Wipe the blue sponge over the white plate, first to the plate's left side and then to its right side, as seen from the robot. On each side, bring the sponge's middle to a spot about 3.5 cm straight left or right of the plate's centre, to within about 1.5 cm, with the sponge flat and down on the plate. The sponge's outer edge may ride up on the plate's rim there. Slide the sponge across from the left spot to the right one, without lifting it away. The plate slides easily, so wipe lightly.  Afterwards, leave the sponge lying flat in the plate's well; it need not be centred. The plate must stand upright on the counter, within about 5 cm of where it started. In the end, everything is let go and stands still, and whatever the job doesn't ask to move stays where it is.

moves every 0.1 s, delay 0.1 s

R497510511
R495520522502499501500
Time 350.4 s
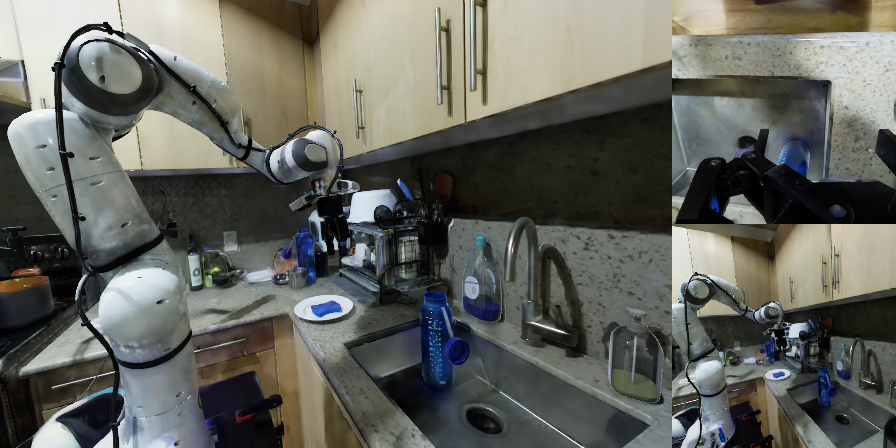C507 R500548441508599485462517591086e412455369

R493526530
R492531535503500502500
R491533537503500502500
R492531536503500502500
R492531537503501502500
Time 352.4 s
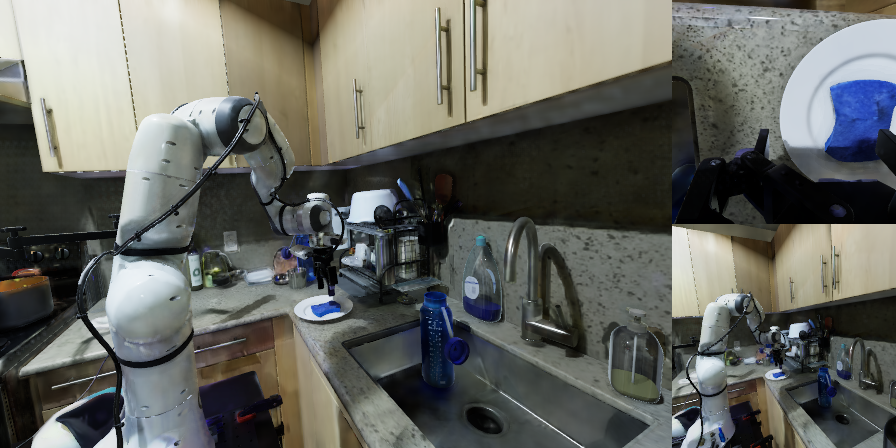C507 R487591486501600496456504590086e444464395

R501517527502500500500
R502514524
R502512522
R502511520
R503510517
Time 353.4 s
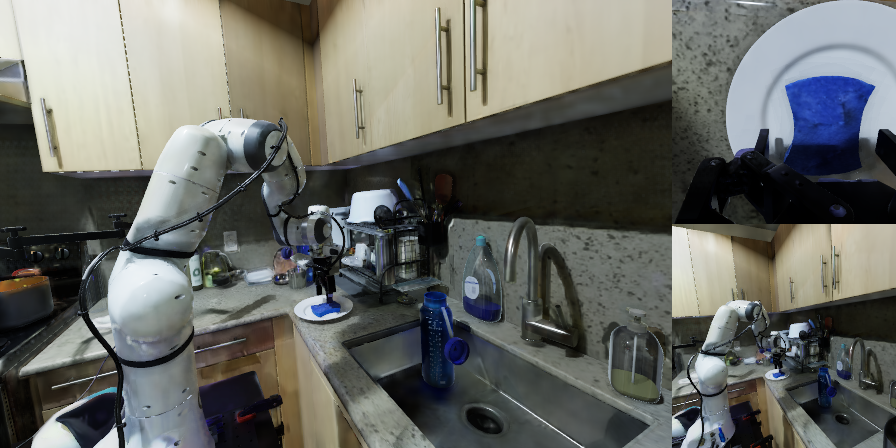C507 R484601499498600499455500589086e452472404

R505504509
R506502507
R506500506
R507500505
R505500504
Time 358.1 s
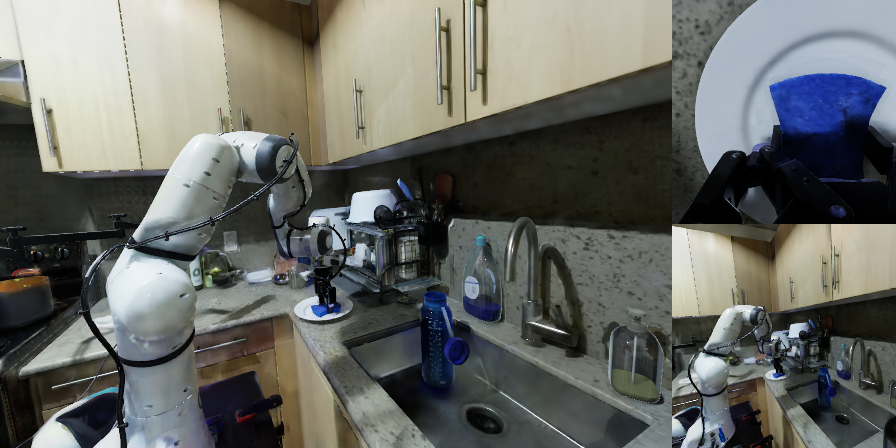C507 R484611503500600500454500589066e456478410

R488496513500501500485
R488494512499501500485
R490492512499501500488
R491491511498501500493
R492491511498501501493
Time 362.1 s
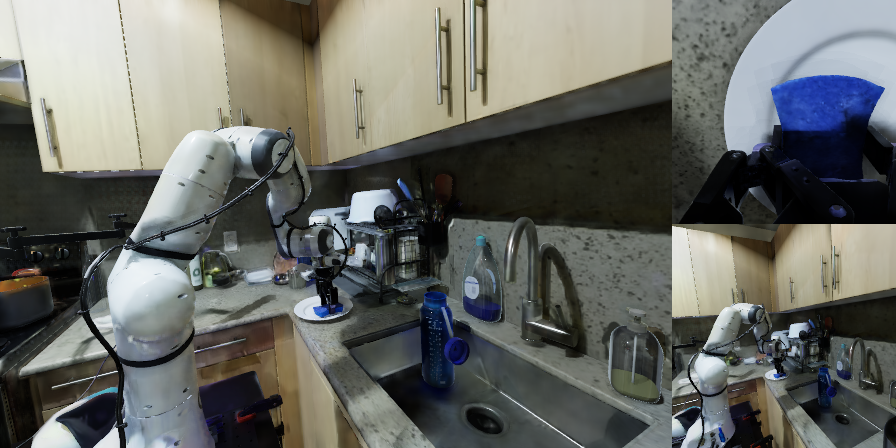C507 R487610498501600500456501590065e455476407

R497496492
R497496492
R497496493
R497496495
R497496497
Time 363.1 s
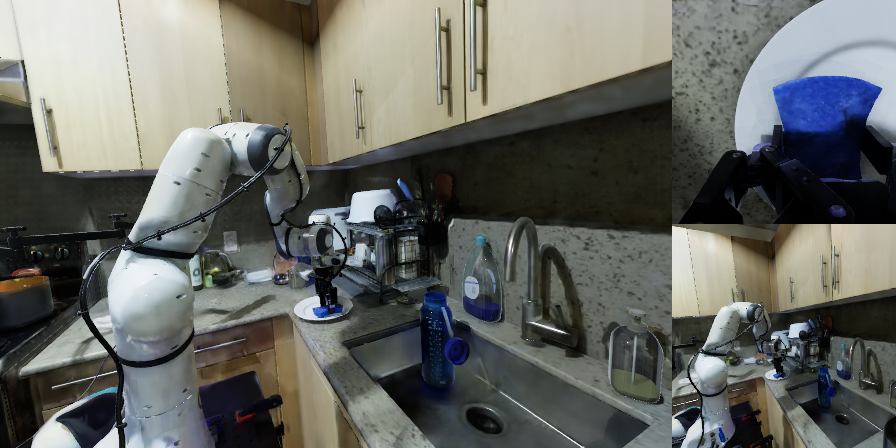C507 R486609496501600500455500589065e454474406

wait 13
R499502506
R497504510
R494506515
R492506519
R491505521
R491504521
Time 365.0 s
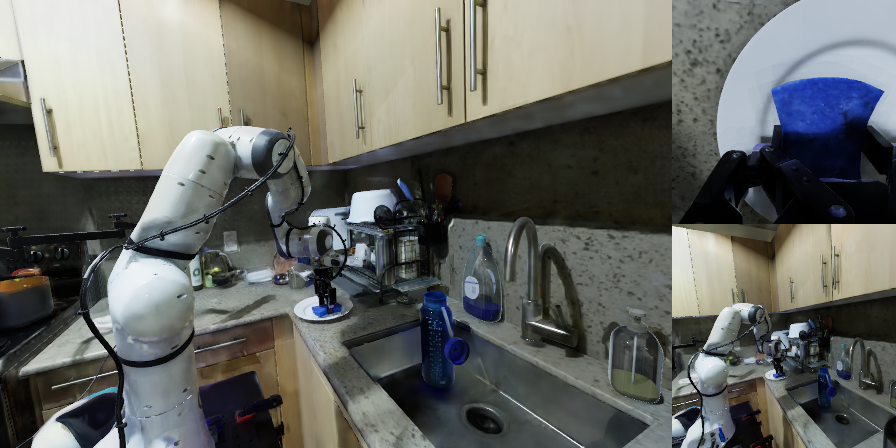C507 R484610499499600501454498589065e455476407

R493502517
R496501512498501499500
R499500506497501498520
R500499502497502498520
R500495500497502498518
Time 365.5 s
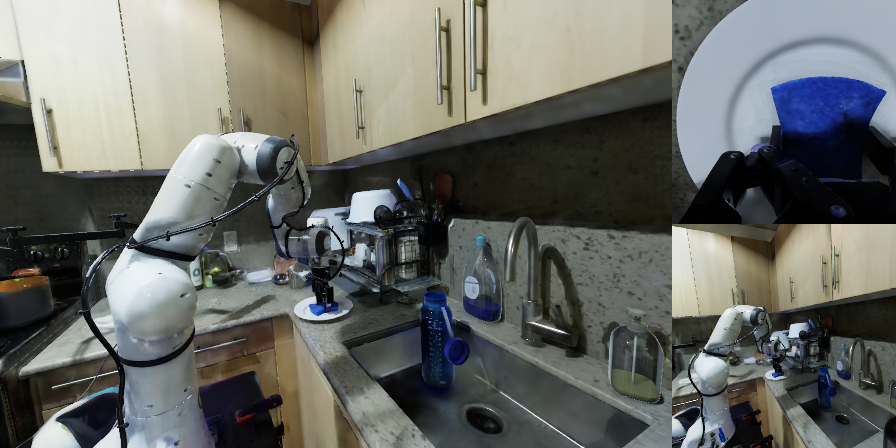C507 R482611505498600503454497589072e456478410

R500491499497501498508
R500476498497501498500
R500461497497501498500
R499444495497501498500
R499432493497501498500
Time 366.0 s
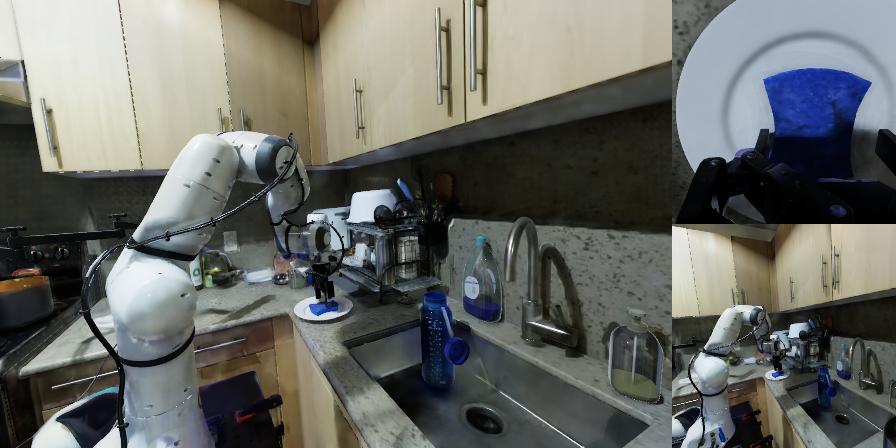C507 R482606507499600502454497589085e455477410

R499446491497501499500
R499465489
R499485489
R499496489
R499499490
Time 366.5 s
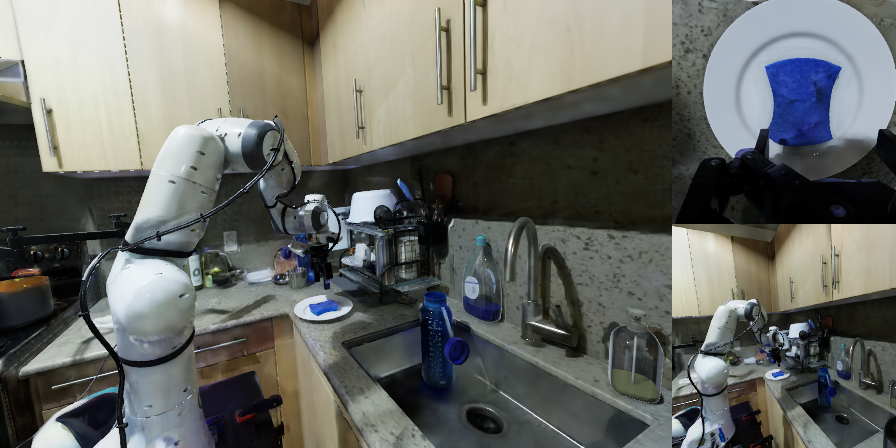C507 R482591508500600502456498590085e450472405

R499499491
R498499492
R499498494
R499497496
R500497497
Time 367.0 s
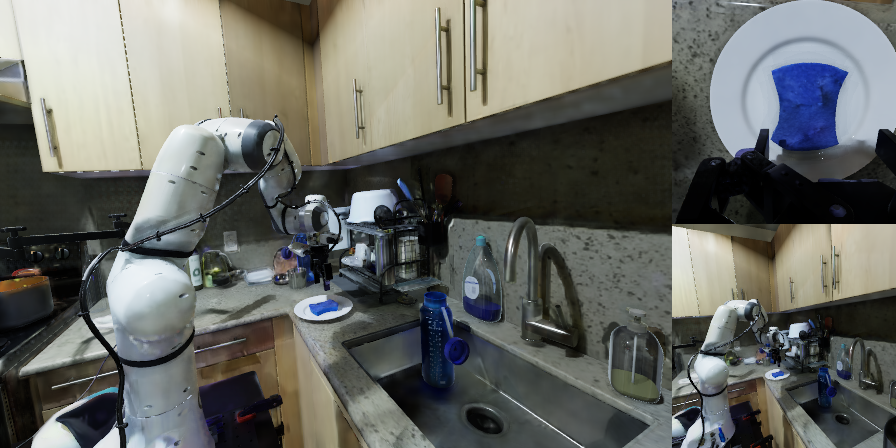C507 R482592506499600500455500589085e450471405

R500497498
R500498498
hold
hold
hold
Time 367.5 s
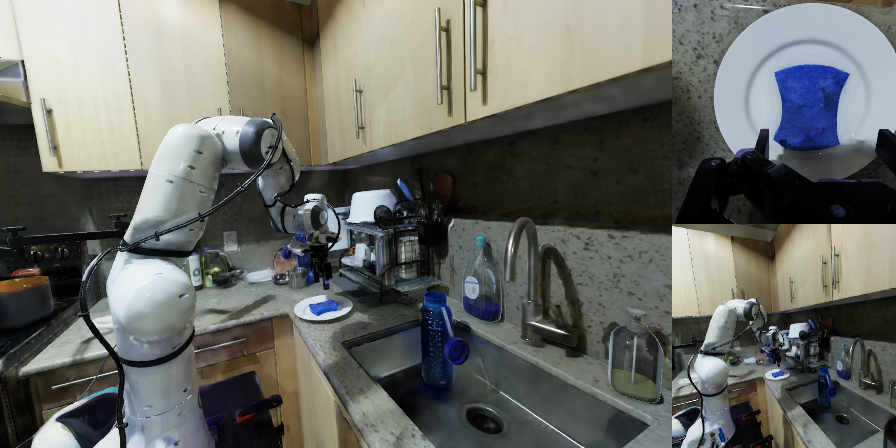C507 R482591505500600500455500589085e449471404

hold
hold
hold
hold
hold
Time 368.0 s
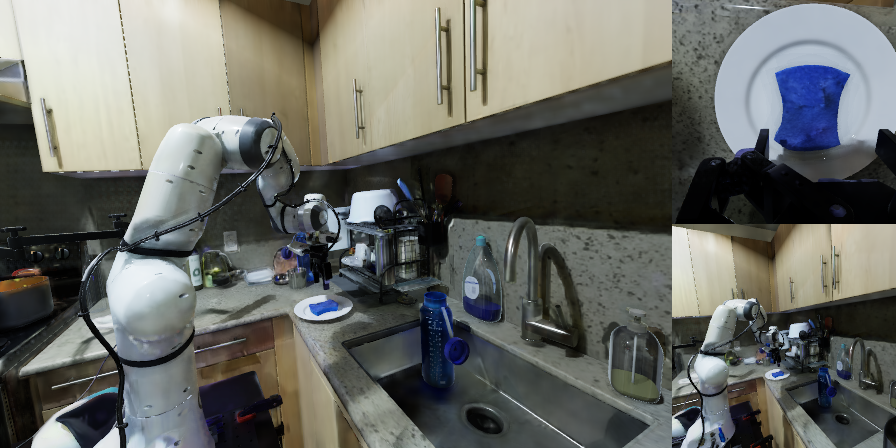C507 R482591505500600500455500589085e449471404

hold
hold
hold
hold
hold
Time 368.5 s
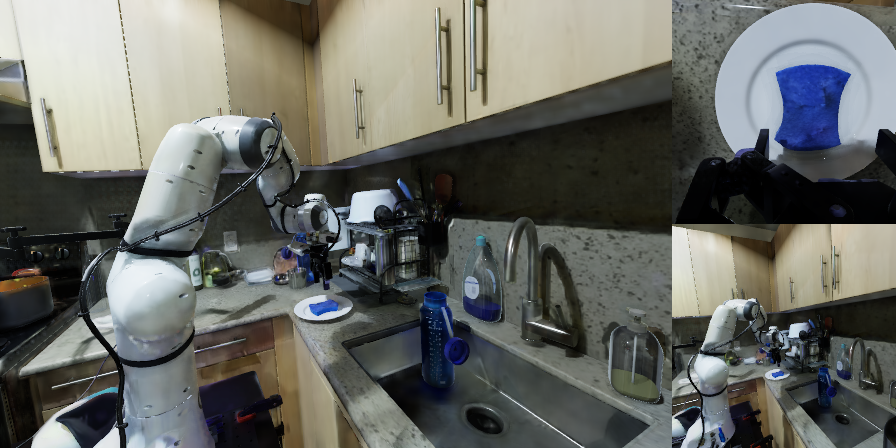C507 R482591505500600500455500589085e449471404

hold
hold
hold
hold
hold
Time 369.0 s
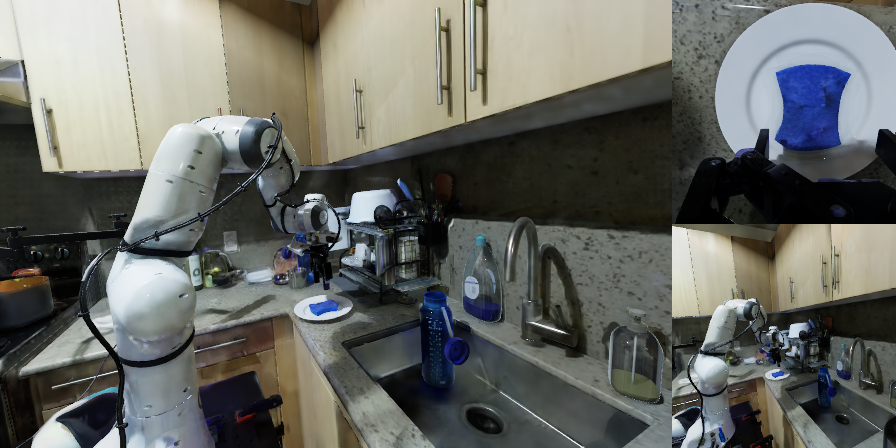C507 R482591505500600500455500589085e449471404

done
